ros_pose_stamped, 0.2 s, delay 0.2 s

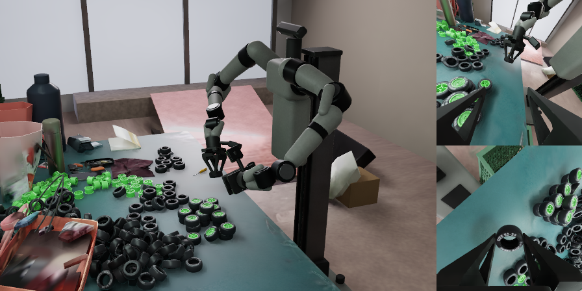R 324 64 84, 5 48 -88, 64 66 40, 50. L 336 290 159, -3 -95 -31, -95 -7 29, 73. Camera 907 1704 827, -32 -88 -34, -94 34 0
right_pose: {position: {x: 0.3244, y: 0.0641, z: 0.0843}, orientation: {x: -0.333, y: -0.910, z: -0.240, w: 0.060}}
right_gripper: {position: 0.0496}
left_pose: {position: {x: 0.3364, y: 0.2902, z: 0.1594}, orientation: {x: 0.647, y: -0.487, z: 0.338, w: 0.480}}
left_gripper: {position: 0.0733}

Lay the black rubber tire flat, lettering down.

right_pose: {position: {x: 0.3268, y: 0.0542, z: 0.1025}, orientation: {x: -0.300, y: -0.868, z: -0.383, w: 0.102}}
right_gripper: {position: 0.0433}
left_pose: {position: {x: 0.3364, y: 0.2380, z: 0.1571}, orientation: {x: 0.631, y: -0.466, z: 0.359, w: 0.506}}
left_gripper: {position: 0.0746}
